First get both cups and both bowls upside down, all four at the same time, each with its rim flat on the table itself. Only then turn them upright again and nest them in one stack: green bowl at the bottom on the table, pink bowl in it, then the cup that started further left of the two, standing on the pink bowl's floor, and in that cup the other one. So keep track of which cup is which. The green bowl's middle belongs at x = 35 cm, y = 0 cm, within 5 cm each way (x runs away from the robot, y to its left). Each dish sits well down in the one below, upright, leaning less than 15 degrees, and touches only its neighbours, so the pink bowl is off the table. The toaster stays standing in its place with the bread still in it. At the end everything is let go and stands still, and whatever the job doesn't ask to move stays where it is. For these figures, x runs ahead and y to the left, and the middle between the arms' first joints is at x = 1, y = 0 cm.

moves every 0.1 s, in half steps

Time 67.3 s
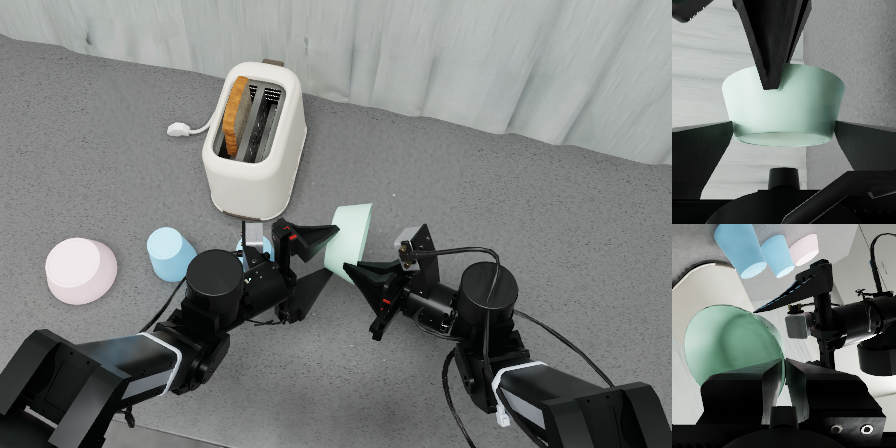C566 R510693322414516548451453427003 L508697329580524555494594467084

R504502502
R505502503500502500538
R505502503500502500538
R509506509499506497527
R519510524498516495508
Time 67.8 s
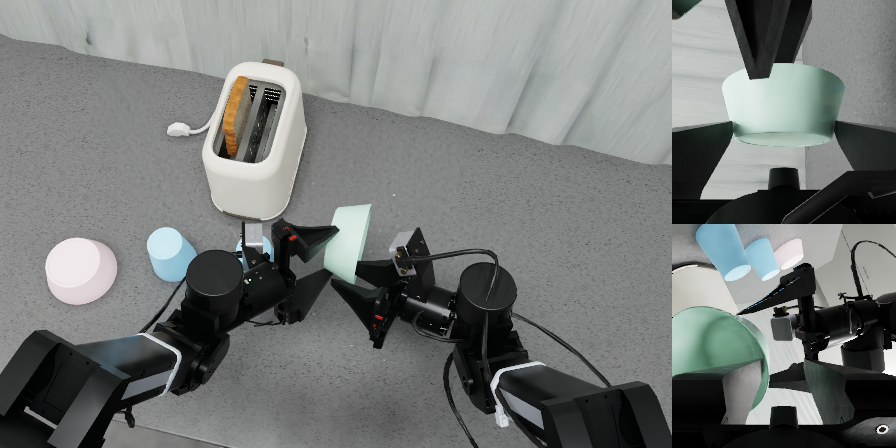C566 R508692319410514541457453423039 L508698329580525555494594466084

R522510528498518495500
R518508526499516497500
R513504518499512497500
R512500507501506498500 L490502501501500503490
R516500500 L482502504503502506490
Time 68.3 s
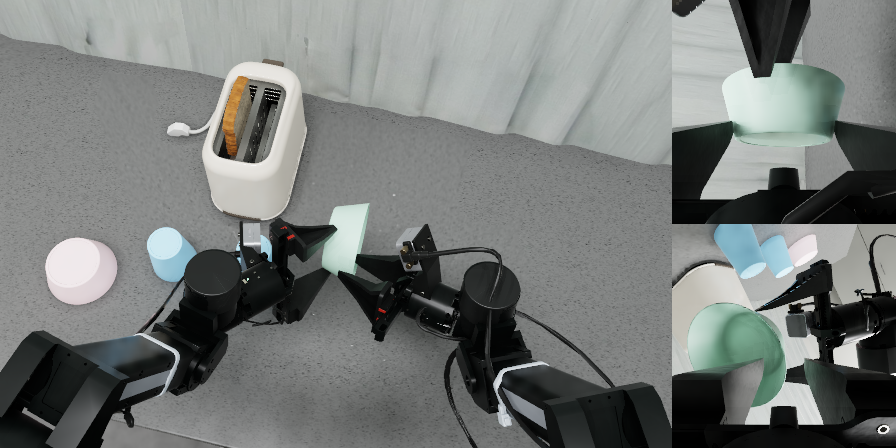C566 R511693322413516548451453426040 L506698329579525555493594467084

R526498489 L477510501510508515490
R533496481 L478516495514512521490
R535494478 L488524489519516528490
R536494476 L497530485522518535490
R527496480 L502532483524518536490
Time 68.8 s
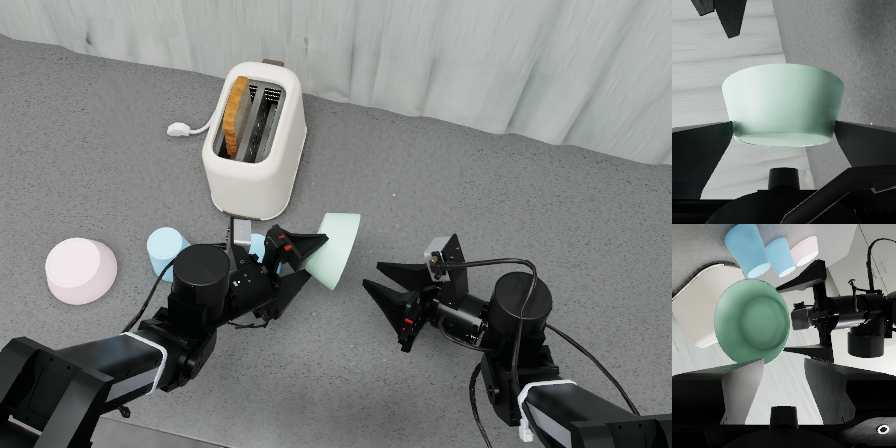C566 R519691318414515548450454427040 L502702328578534552473594479084

R517498486 L506530485526518537490
R507502492 L505528487526518537490
R503502495 L502530488526518537490
L502530488526518537490
L505530487526518537490
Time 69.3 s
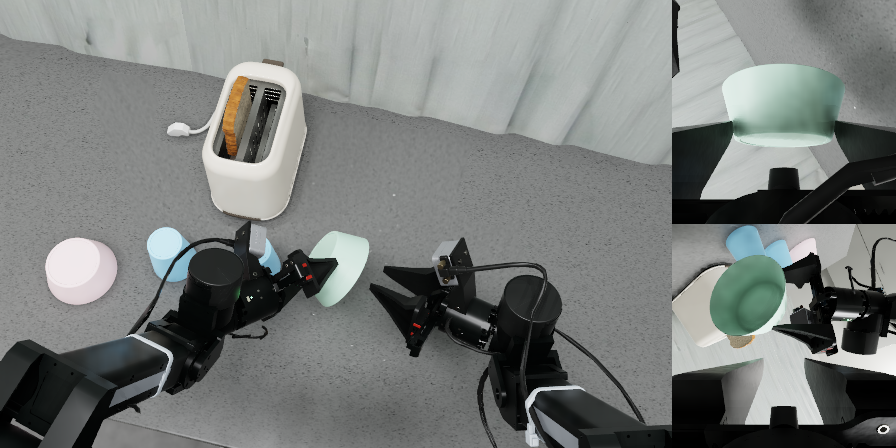C566 R521691317414515548451453426040 L503709325574546549446584501084

L504530488526518537490
L504530488526516537490
L502532488526516537490
L502532488525518538490
L500534487525518538490
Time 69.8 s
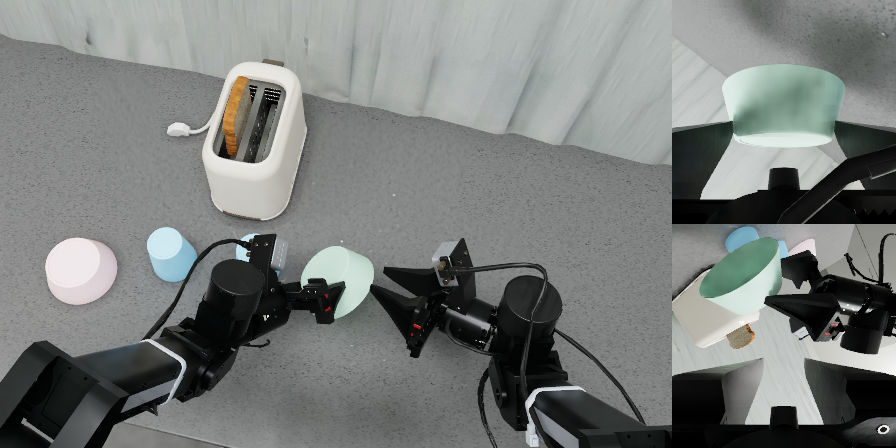C566 R521691317413515548451453426040 L503716322566557550427564524084

L500534487523516537490
L500532487524516536490
L500534487523518537490
L499534488525518538490
L501532489526516537490
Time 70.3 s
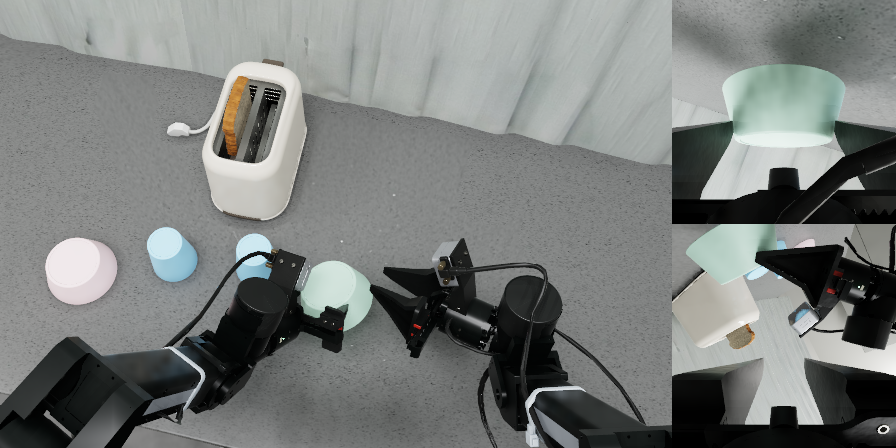C566 R521691317413515548451453426040 L503723319555565553417534544084

L501534489524516536490
L502534492523516533490
L500522496515510522490
L501520498512508516490
L502520501510506510490
